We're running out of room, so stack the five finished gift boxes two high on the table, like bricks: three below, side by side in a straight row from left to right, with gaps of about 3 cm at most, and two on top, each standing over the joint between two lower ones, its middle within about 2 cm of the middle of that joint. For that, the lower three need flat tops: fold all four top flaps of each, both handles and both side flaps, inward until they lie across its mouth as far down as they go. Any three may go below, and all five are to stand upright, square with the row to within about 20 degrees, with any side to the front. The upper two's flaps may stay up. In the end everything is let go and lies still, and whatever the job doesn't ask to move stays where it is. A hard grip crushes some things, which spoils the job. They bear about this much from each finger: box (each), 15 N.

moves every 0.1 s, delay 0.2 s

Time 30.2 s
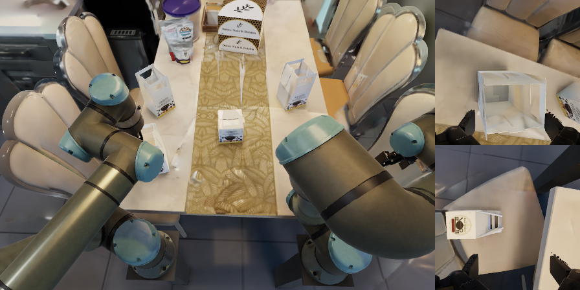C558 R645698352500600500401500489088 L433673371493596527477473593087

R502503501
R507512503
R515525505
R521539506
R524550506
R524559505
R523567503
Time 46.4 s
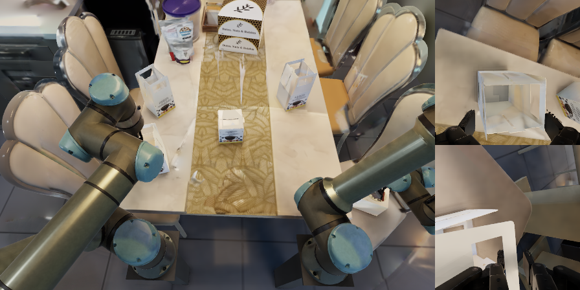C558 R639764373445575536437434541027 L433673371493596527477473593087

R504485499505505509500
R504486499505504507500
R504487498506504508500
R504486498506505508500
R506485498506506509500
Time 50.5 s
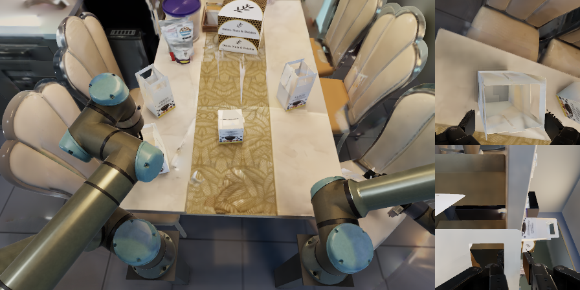C558 R653737369435497576502400498027 L433673371493596527477473593087

R507489499503506503500
R510486499504507503500
R507490500502505502500
R507494501501505501500
R507497501500507500500
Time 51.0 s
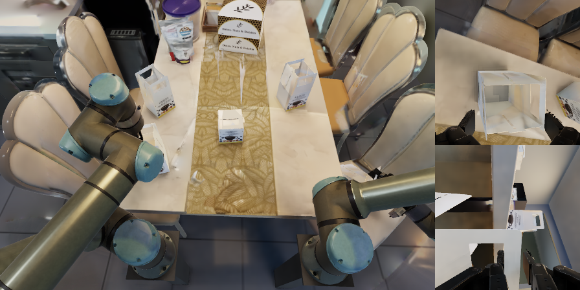C558 R656733368441490580506401492027 L433673371493596527477473593087

R505498500500506500500
R505498500500505499500
R505498501500505500500
R506497501500506500500
R505498501500505500500
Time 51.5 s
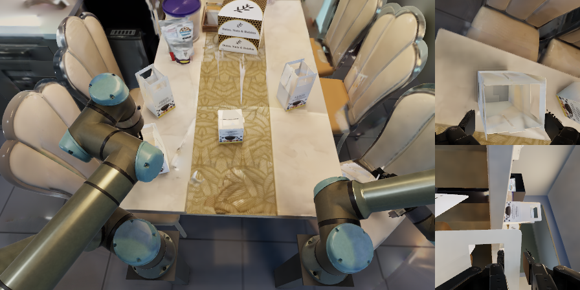C558 R658732369448490584506401491027 L433673371493596527477473593087

R505498500500505499500
R505498500500505499500
R504498500500504499500
R504498500500503500500
R503499500500503500500
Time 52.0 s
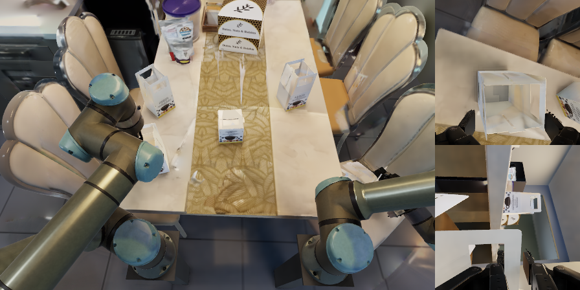C558 R660731369454490588505401491027 L433673371493596527477473593087

R504498500500503500500
R503498501500503499500
R504498501500503499500
R503498500501503500500
R504499500500503500500
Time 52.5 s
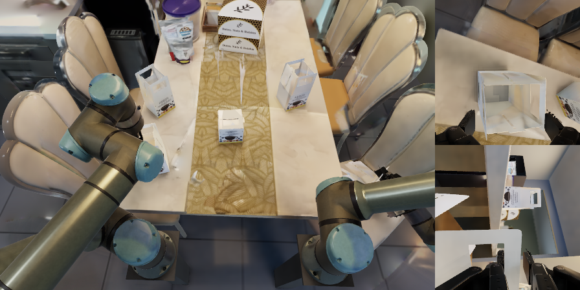C558 R661731369458490590505401491027 L433673371493596527477473593087

R503499500500503500500
R503499501500504500500
R503498500500504500500
R503498500500503500500
R502499500
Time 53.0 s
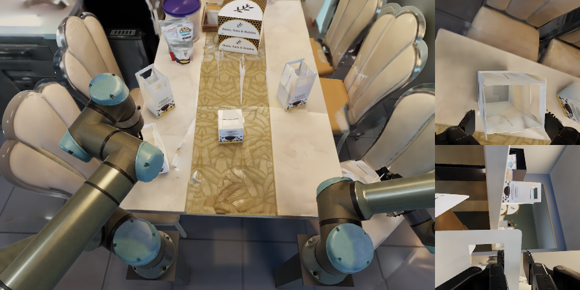C558 R663731369463489592505401490027 L433673371493596527477473593087

hold
hold
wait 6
R500494500
R500488500
R500483500
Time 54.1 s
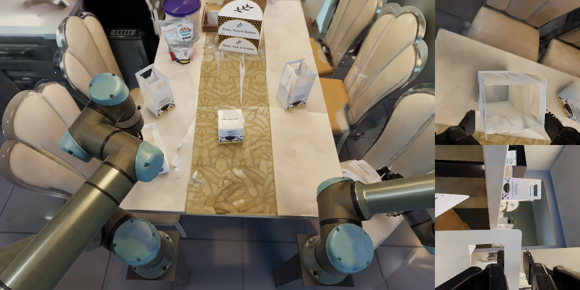C558 R663729369464489593504401490027 L433673371493596527477473593087

R500483500
R500483499
R500484499
R499484500
R499484500
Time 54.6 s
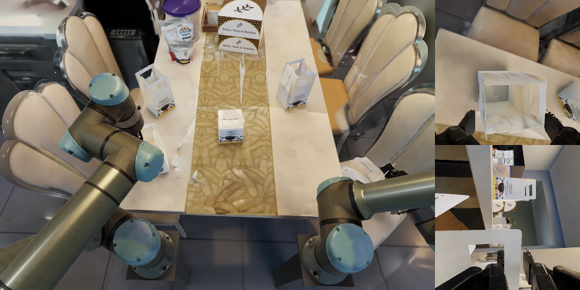C558 R663723369464490593504401490027 L433673371493596527477473593087

R499483500
R500483500
R500483500500499500500
R500484499
R500484499
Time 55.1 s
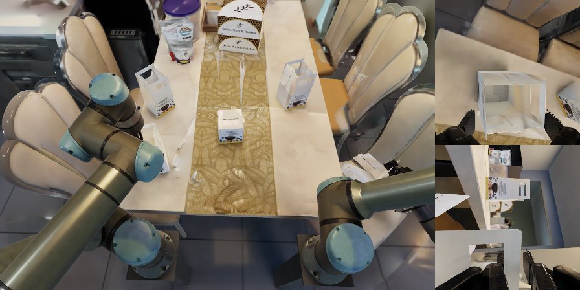C558 R663715369464489593504401490027 L433673371493596527477473593087

R500484499
R500483500
R500483500
R500483500
R500484500
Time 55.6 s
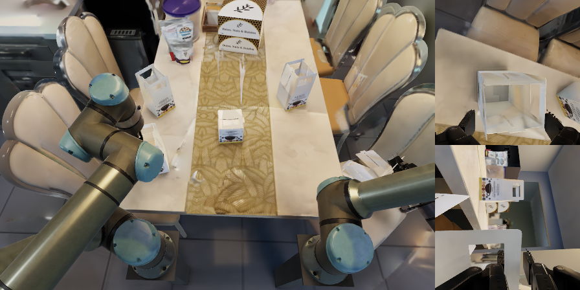C558 R663708369463490592504401490027 L433673371493596527477473593087

R500484500
R500484500500499500500
R500483500
R500483499
R500483499
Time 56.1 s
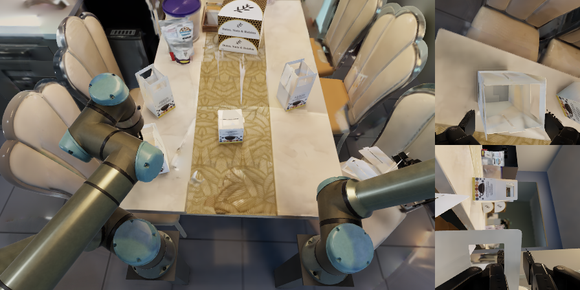C558 R663700369462489592504401490027 L433673371493596527477473593087

R500484499
R500484500
R500484500
R500483500
R500483500
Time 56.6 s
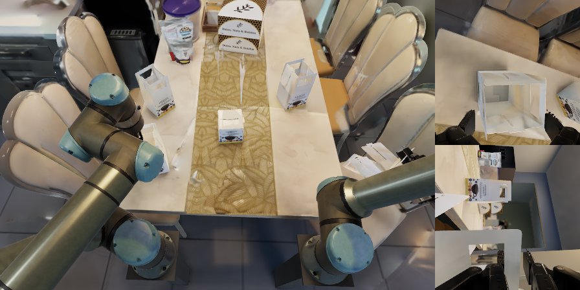C558 R663693369462489592504401490027 L433673371493596527477473593087

R500483499500499500500
R501484499
R500484499
R500484500
R500483500
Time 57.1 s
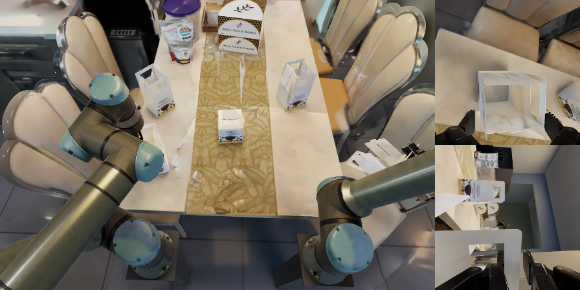C558 R663685369461489592504401490027 L433673371493596527477473593087

R500483500
R500483500
R500484500
R500484500500498500500
R498484500
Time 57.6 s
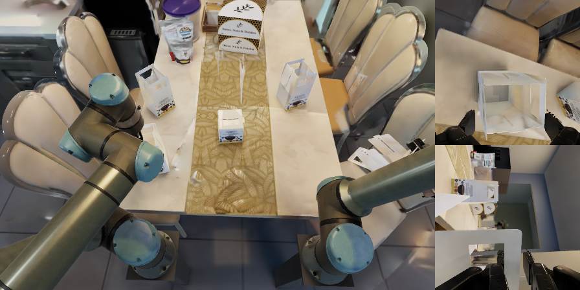C558 R663678369461489592504401490027 L433673371493596527477473593087

R497483500501497500500
R497483500
R498484500501498501500
R497484500
R494486500501497501500
